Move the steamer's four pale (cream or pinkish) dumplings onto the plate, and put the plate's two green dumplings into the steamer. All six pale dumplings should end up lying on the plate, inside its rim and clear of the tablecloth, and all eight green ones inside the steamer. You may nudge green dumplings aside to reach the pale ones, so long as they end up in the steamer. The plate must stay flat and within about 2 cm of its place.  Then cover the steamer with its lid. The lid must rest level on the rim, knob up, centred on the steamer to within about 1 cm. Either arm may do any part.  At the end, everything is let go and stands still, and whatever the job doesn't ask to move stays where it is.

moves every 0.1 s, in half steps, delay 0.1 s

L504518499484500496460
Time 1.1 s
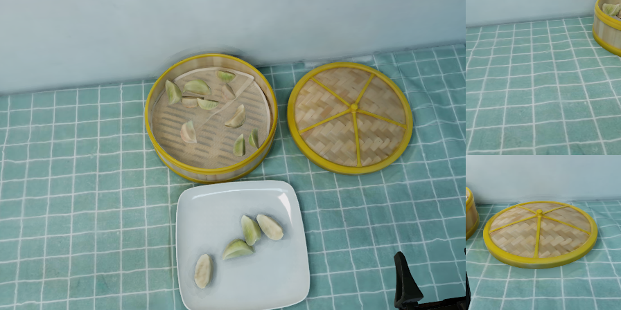C570 R575651270487522597599501513100 L434654246492533594600508506100

L507538495469502491460
L511542494457502488463
L513534494453502487482
L514518500453500487494
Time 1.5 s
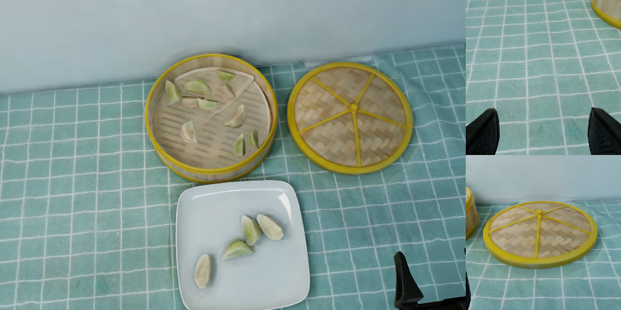C570 R575651270487522597599501513100 L435660245494549587600505504051

L516508504453500487500
L520492517453498489500
L522484528451498489500
L523474548455496491500
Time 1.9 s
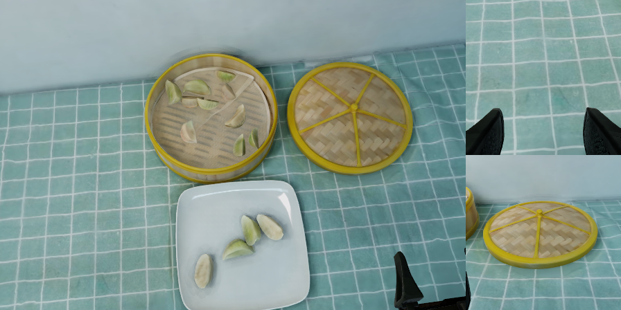C570 R575651270487522597599501513100 L438661246498571571600499503048

L523470562458494494500
L524474558466494495500
L523476562474494496500
L525480566476494498500
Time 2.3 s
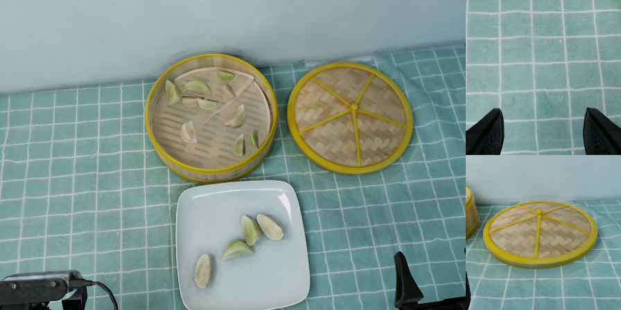C570 R575651270487522597599501513100 L441656256499584554600497506048

L527480575478494499500
L522486554484496500500
L522490554486496500500
L527492561486496500500
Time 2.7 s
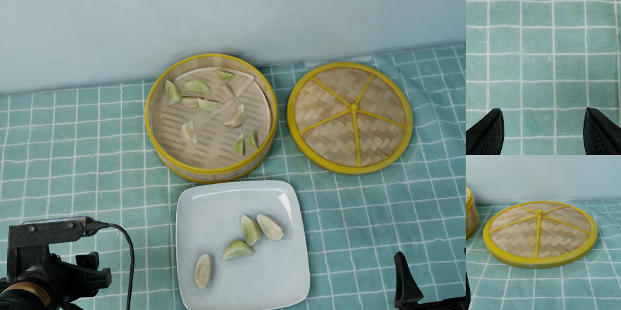C570 R575651270487522597599501513100 L445653266499590544600497509048

L531490575486494500500
L524494556490496501500
L526498554490496501500
L529502561490496501500
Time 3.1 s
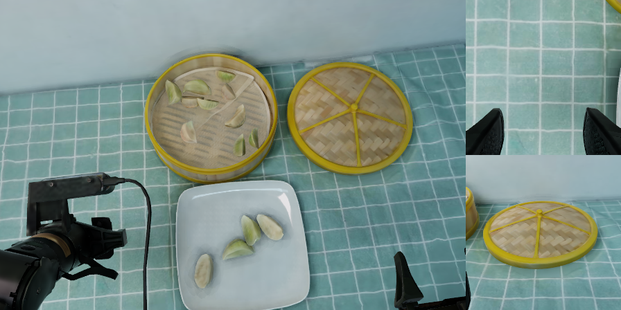C570 R575651270487522597599501513100 L449652277498592538599497512048

L536502574490494501500
L528502555492496501500
L531504553494496501500
L534508560493494503500
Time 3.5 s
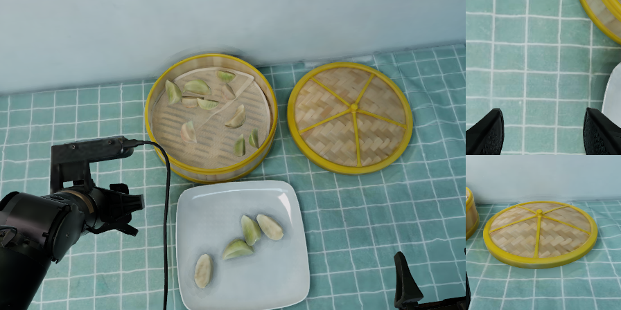C570 R575651270487522597599501513100 L454652288497594534599498514048

L540510571493494503500
L531508551496496501500
L531510549496496501500
L538514556496494501500
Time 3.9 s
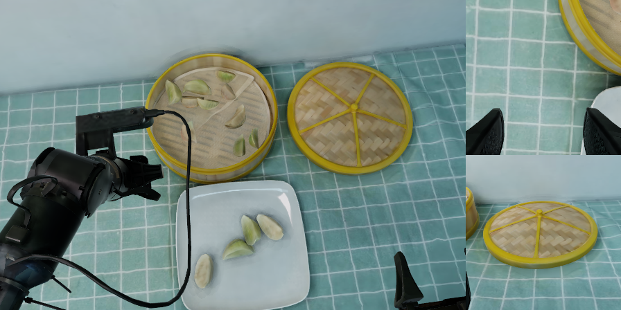C570 R575651270487522597599501513100 L460653298496595532599499516048

L545518567496494501500
L533516547496494501500
L536518546498494502500
L541522552498494502500
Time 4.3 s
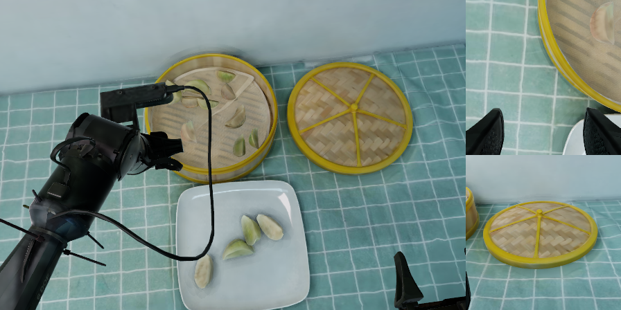C570 R575651270487522597599501513100 L466656308495595531598500519048

L546524559500494500500
L536520544
L534520533500494500500
L530518529
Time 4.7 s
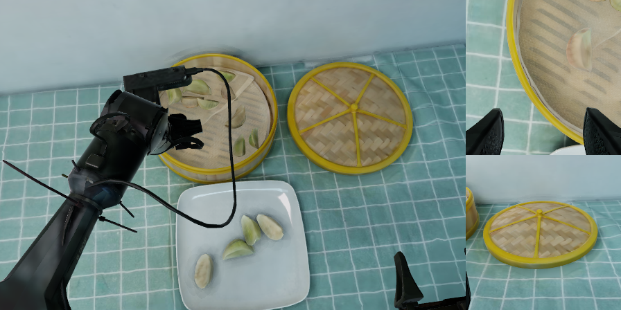C570 R575651270487522597599501513100 L472660317494595531598499521048

L528518526
L525516522500496502500
L522512517
L518510515
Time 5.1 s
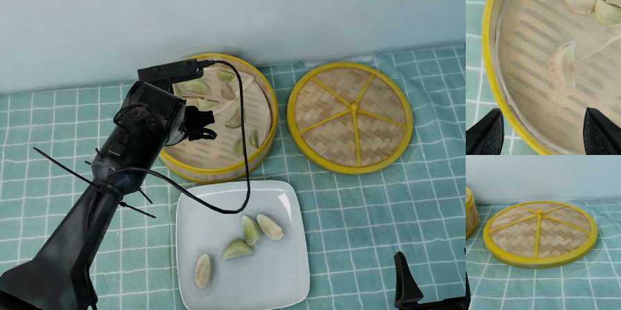C570 R575651270487522597599501513100 L476663322493595531597499523048

L514508512
L513508510500498500500
L513508510
L515508510
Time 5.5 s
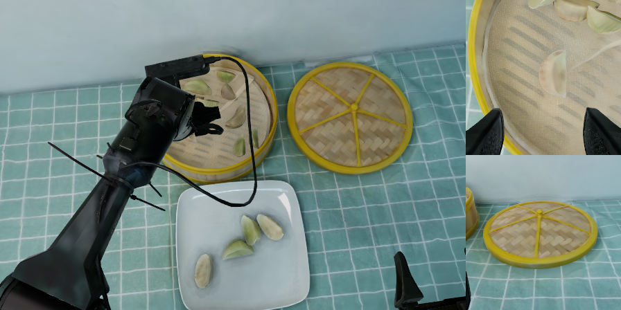C570 R575651270487522597599501513100 L478664325493595531597499524048

L513506506
L510504501
L506502499
L504500499
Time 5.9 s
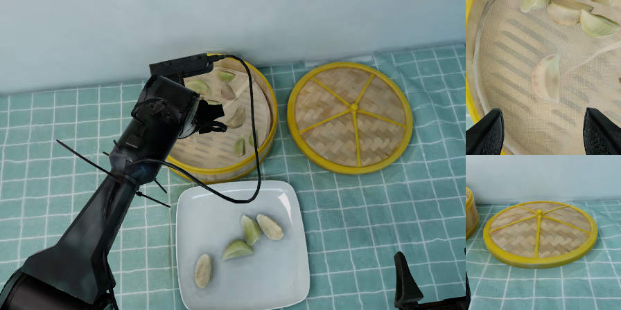C570 R575651270487522597599501513100 L479665326493595532597499524048

L502500498
L503500496
hold
hold
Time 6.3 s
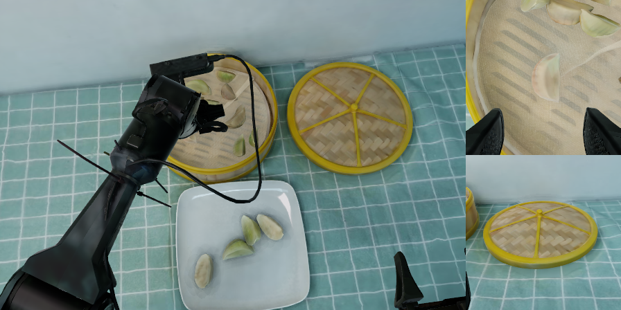C570 R575651270487522597599501513100 L479665326493595531597499524048

hold
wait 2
L498528512500498500500
L497556520
L496570528
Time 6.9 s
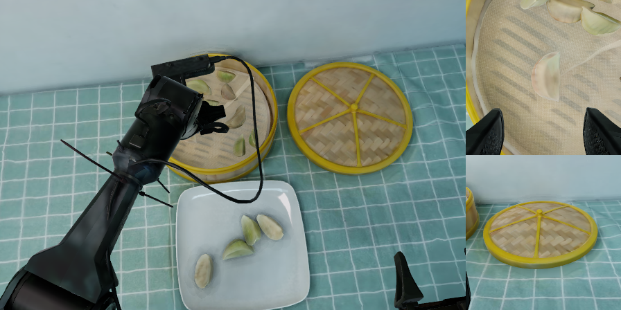C570 R575651270487522597599501513100 L480667326492595530597500524048

L498554524
L495546521
L493540521
L491538521
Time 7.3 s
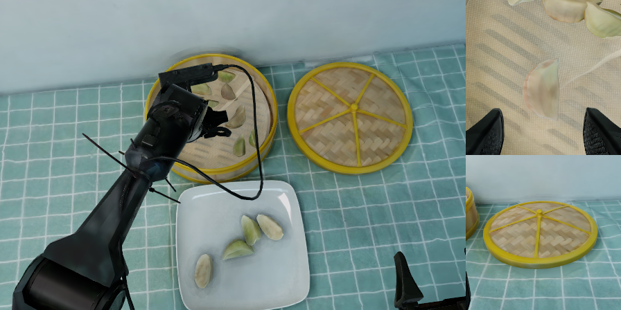C570 R575651270487522597599501513100 L480676328492595530597500524048

L491534519
L493528517
L494520515
L494516515
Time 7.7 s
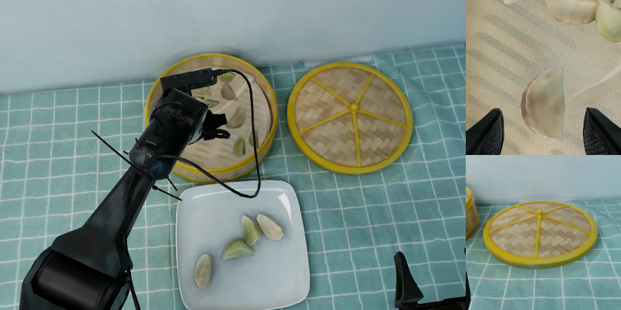C570 R575651270487522597599501513100 L480682330492595529597501524048

L494514515
L494516515
L494516515
L494512513
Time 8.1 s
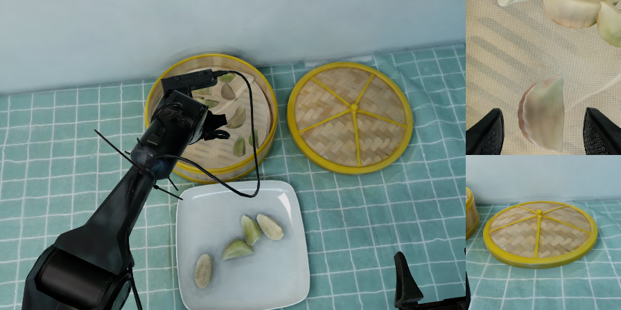C570 R575651270487522597599501513100 L480684331492595530597500524048

L492512511
L491512509
L491510507
L491510507
L491510507
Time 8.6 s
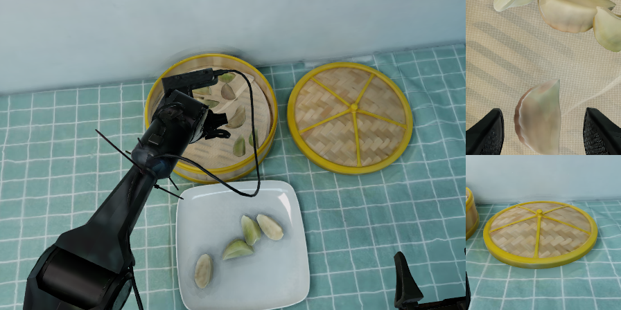C570 R575651270487522597599501513100 L480684332493595531597500524048

L491510507
L490510503
L492510501
L494510499
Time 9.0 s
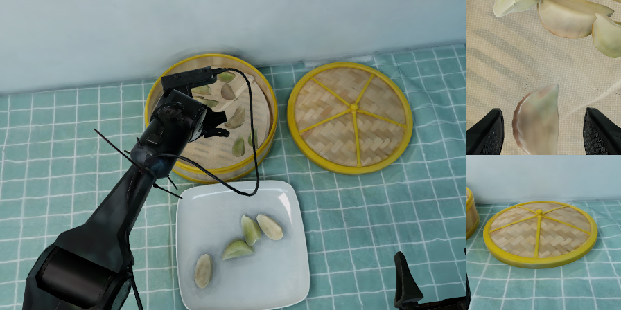C570 R575651270487522597599501513100 L480684333493594532597499524048

L496510497
L496508497
L496508497
L496508497
L496508497
L496506497
L496506497
L496506497
L496506497
L496506497
L498506498
L498504498
L498504498
L498504498
L498504498
L498504498
L498504498
L498504498498500500495
L498504498498500500495
L498504498498500500494
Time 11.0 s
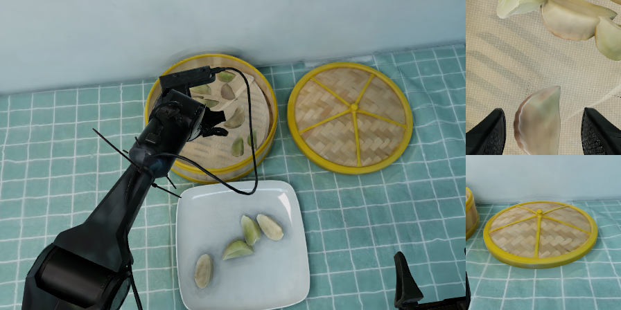C570 R575651270487522597599501513100 L479684333493594532597499525044

L503504496498500500494
L503504496498500500494
L505504497498500500494
L507502495498500500494
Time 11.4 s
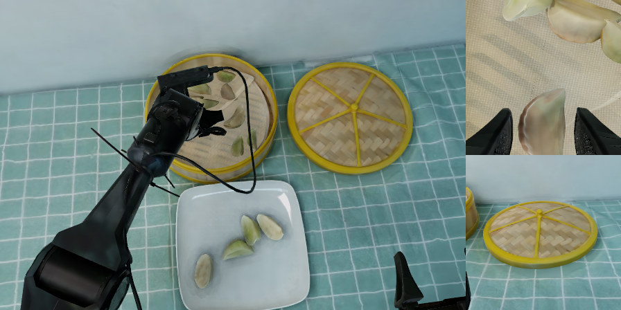C570 R575651270487522597599501513100 L478684333493594532597499525036

L507502495500502500494
L509502495500502500494
L509502495498502500494
L509500493498502500494
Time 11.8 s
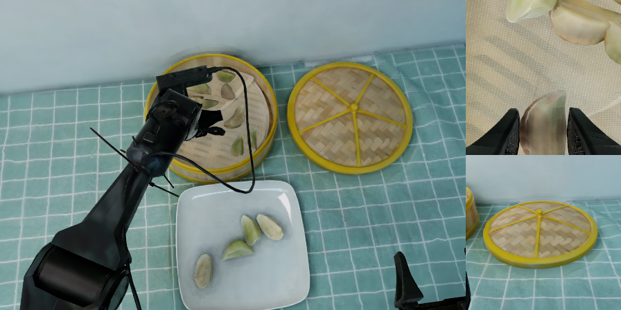C570 R575651270487522597599501513100 L478685333493594532597499525028

L509500493498502500494
L509500495498502500495
L509500495498502500507
L509484495
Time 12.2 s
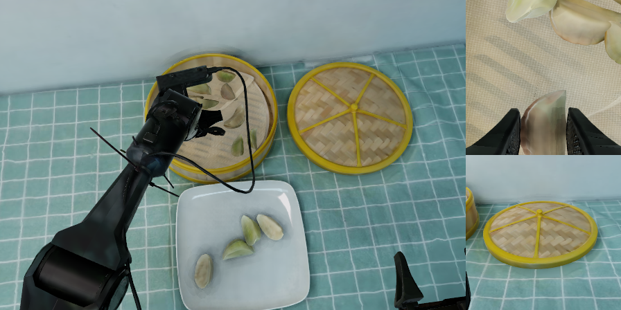C570 R575651270487522597599501513100 L478685333493594532597499525027

L508468497
L507470497
L507472497
L508472499
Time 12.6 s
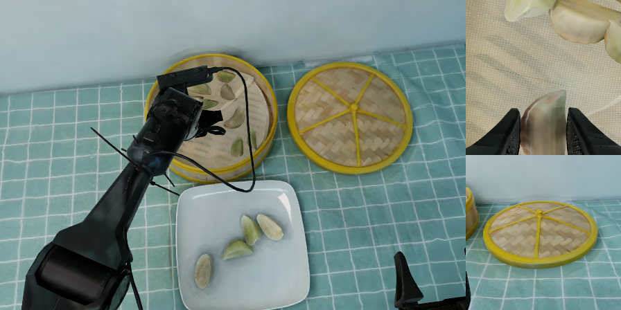C570 R575651270487522597599501513100 L478685333492595531597500525027

L508472499
L508472499
L508472499
L508474501
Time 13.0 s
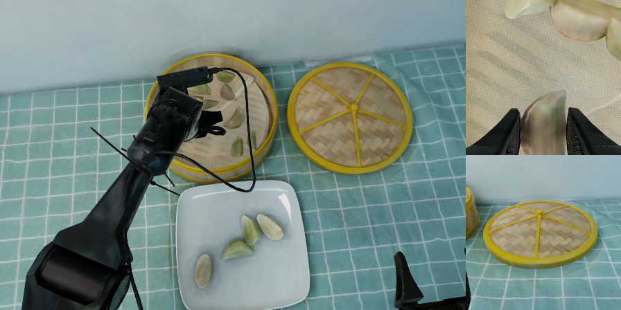C570 R575651270487522597599501513100 L478685332492595530597501525027

L507474505507500497500
L507476507507500497500
L507478509507500497500
L505482509506500499500
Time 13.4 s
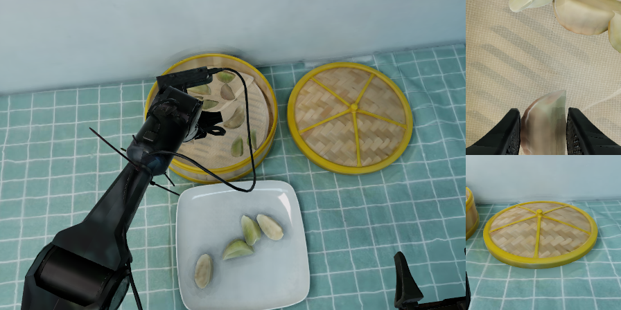C570 R575651270487522597599501513100 L478684332491595529597501525027

L503486508
L503490507
L503494505
L503496505
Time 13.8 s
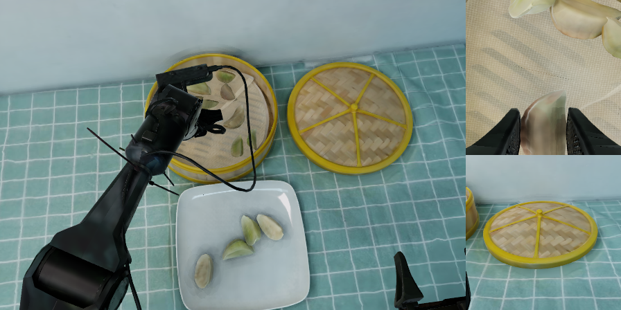C570 R575651270487522597599501513100 L478682332492595530597500525027

L503498505
L501500504
hold
hold
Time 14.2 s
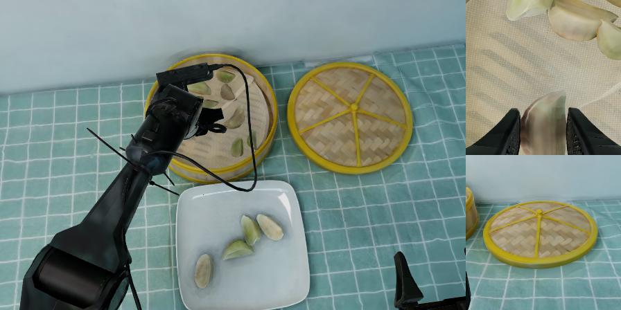C570 R575651270487522597599501513100 L478681332492595531597500525027

hold
hold
hold
L501474492500502500500
L504446484498504500500
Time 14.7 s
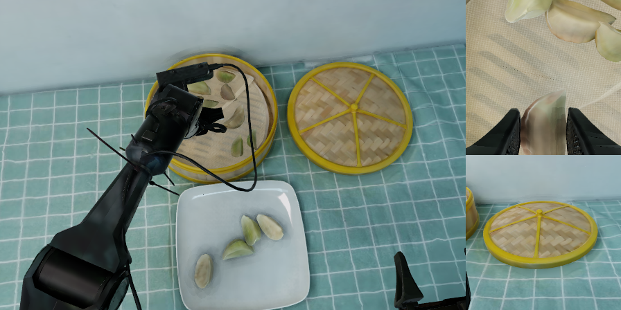C570 R575651270487522597599501513100 L479681333492595531597499525027

L513428449498514500500
L523420414496522499500
L529440401496524499500
L532462406496524499500
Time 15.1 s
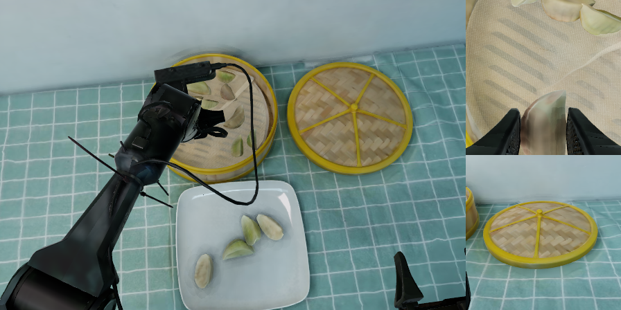C570 R575651270487522597599501513100 L480669325494595532598500519027

L529478415496522499500
L527490415496522499500
L527496415498524500500
L529500415498524500500
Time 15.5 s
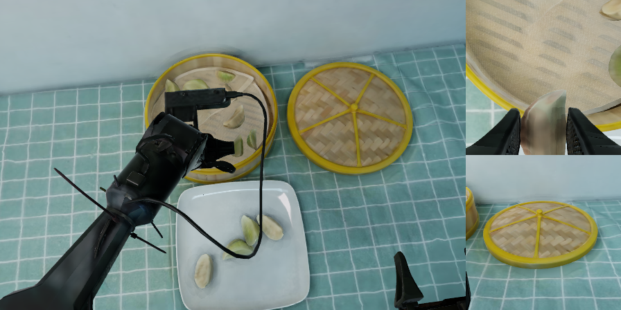C570 R575651270487522597599501513100 L485665310498595531600500507027

L526520419498524498500
L525540425496522497500
L522550432496522497500
L515564450498518500500
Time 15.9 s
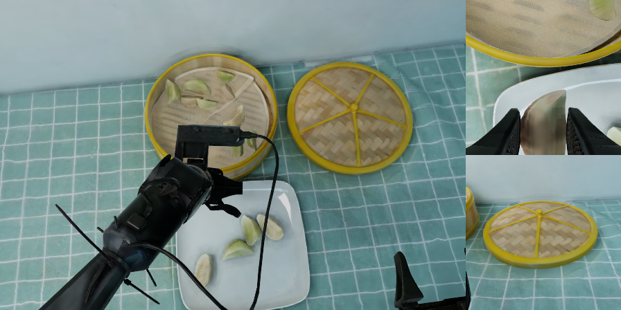C570 R575651270487522597599501513100 L489668298502595531600499494027

L511568467498514500500
L507566481498510500500
L504560486498508500500
L502546488498506500500
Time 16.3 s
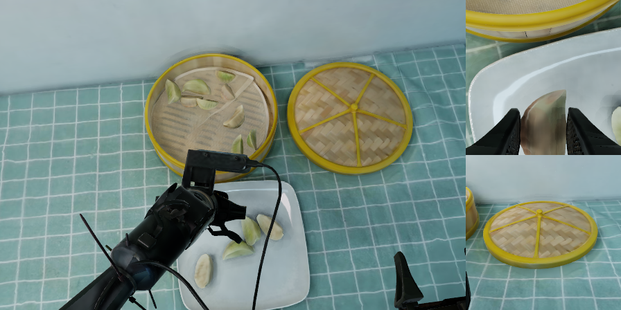C570 R575651270487522597599501513100 L491677293506595531599498487027

L499540490
L499538492
L499538492
L497536492496504501500
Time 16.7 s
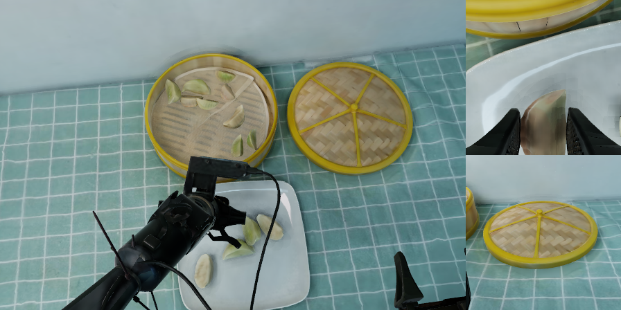C570 R575651270487522597599501513100 L491682292507595531599498485027

L497532492495504503500
L497532492
L495532491
L496530489
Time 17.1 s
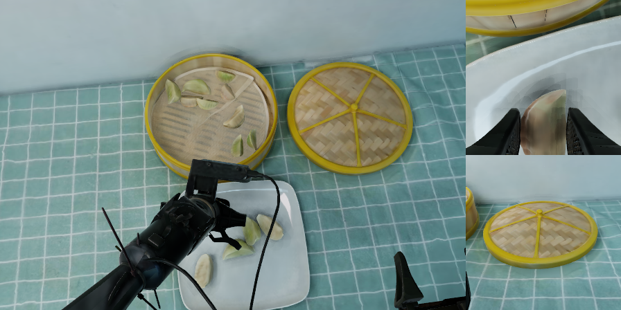C570 R575651270487522597599501513100 L491685292507595531599498484027

L496524489
L495518491
L495514491
L495514491
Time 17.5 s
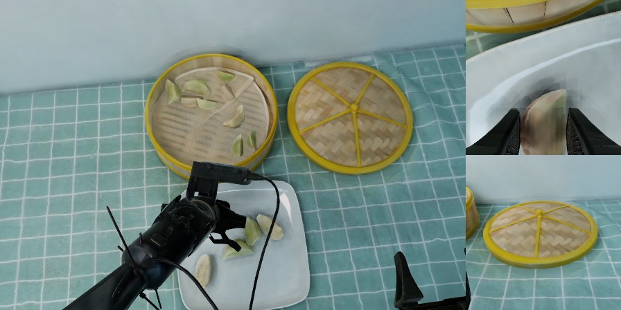C570 R575651270487522597599501513100 L491687292507595531599498484027

L495514491
L495514491
L495512493
L497506495
hold
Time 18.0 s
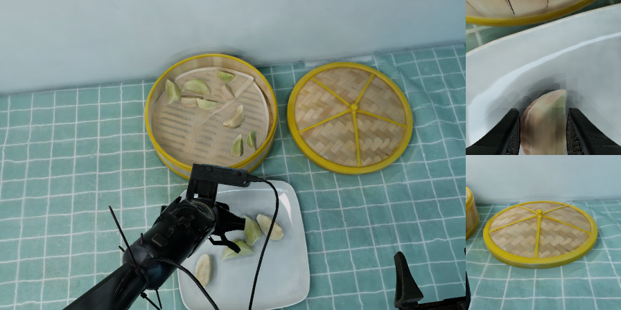C570 R575651270487522597599501513100 L491688291506595530599498484027

hold
hold
L500500500500500500522
L500500500500500500522
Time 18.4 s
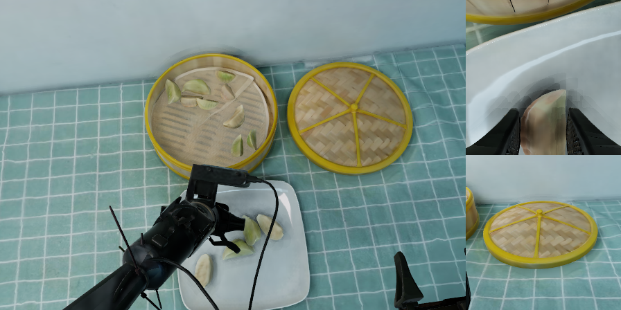C570 R575651270487522597599501513100 L491688291506595529599498484032

L500500500500500500511
hold
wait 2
L499478492498510502500
L500458484497520506500
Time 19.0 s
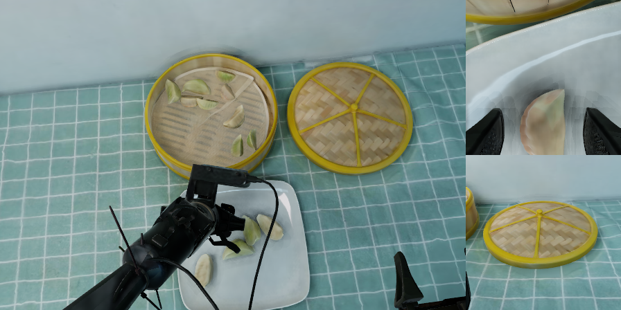C570 R575651270487522597599501513100 L491688291506595529599499483048

L501450478495532509500
L505452479493538509500
L511456479491542509500
L515460480491544509500
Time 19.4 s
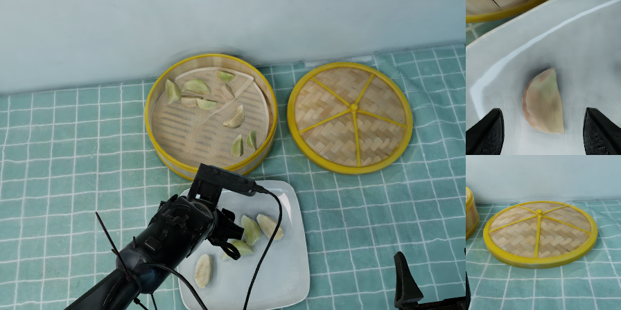C570 R575651270487522597599501513100 L491683288506597525594503465048

L515462478491544509500
L518464476493546507500
L520464475493546507500
L522466475493546505500
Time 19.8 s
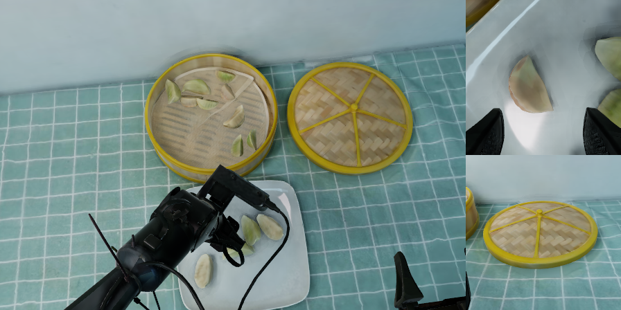C570 R575651270487522597599501513100 L493679285507598519581506442048

L522466475491546505500
L524468475491546505500
L524468473491546505500
L524472471491546505500
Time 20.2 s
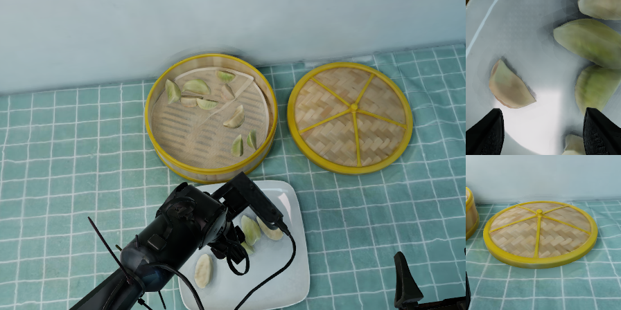C570 R575651270487522597599501513100 L496675282508599514563506422048

L515480478493532503500
L515484480492528501500
L515486482492526501500
L515484482492528503500
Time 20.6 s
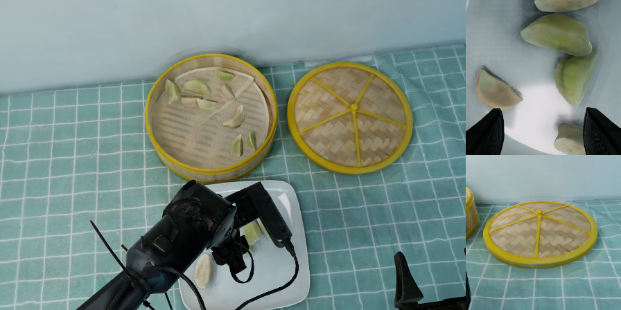C570 R575651270487522597599501513100 L499672279508599510546505411048

L512488486494520501500
L511490483494518501500
L513490484494518501500
L515488482494522501500
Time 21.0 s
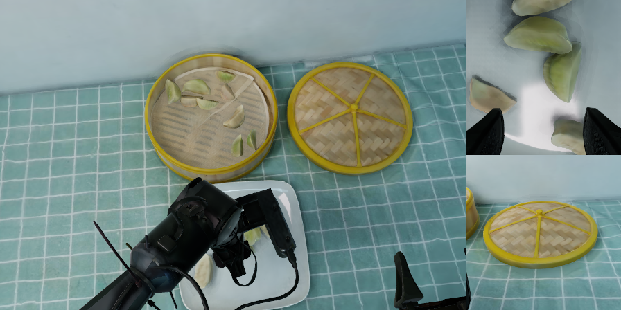C570 R575651270487522597599501513100 L500671277508599507534504406048

L515488482494522501500
L510490485494516501500
L505494491494508499500
L503494492
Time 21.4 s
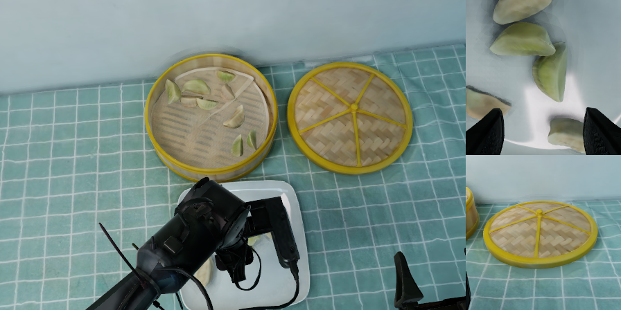C570 R575651270487522597599501513100 L502670276508600505524503403048

L503494494
L503494494
L501494496
L501496496
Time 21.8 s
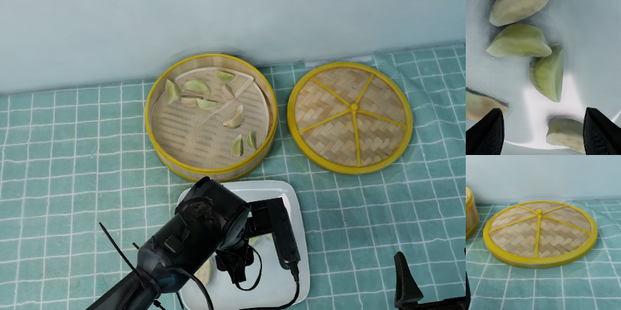C570 R575651270487522597599501513100 L502669275508600504523502403048

hold
hold
hold
hold
